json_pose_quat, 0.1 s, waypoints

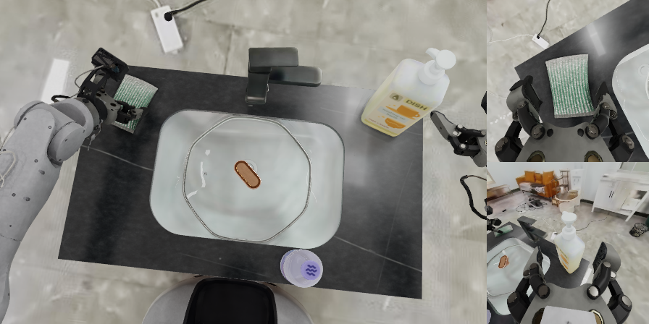R 511 -340 281, 85 49 -18, 50 -87 0, 102. L 547 306 36, 61 -24 -76, -44 -89 -7, 106. Camera 231 -4 900, 21 2 -98, 11 -99 0
{"right": {"position": [0.511, -0.340, 0.281], "rotation": [0.166, -0.743, -0.197, -0.618], "gripper": 0.102}, "left": {"position": [0.547, 0.306, 0.036], "rotation": [0.048, 0.910, -0.225, 0.344], "gripper": 0.106}}

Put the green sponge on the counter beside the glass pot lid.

{"right": {"position": [0.511, -0.340, 0.280], "rotation": [0.166, -0.743, -0.198, -0.618], "gripper": 0.103}, "left": {"position": [0.551, 0.304, 0.022], "rotation": [0.048, 0.910, -0.226, 0.343], "gripper": 0.107}}
